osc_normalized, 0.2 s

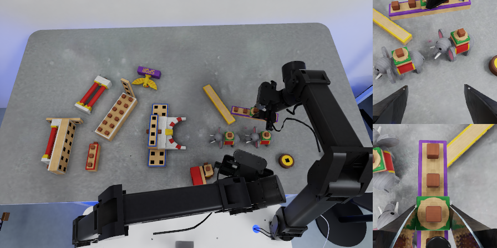R 369 -247 123, 12 43 -90, 97 -25 1, 31. L 189 -187 156, 68 -28 -68, -37 -93 1, 61. Camera 5 -8 847, 41 0 -91, -1 -100 0

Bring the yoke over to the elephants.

[-0.123, 0.033, 0.032, 0.019, -0.004, 0.118, 1.00, -0.001, -0.005, 0.005, -0.007, -0.003, -0.004, -0.39]
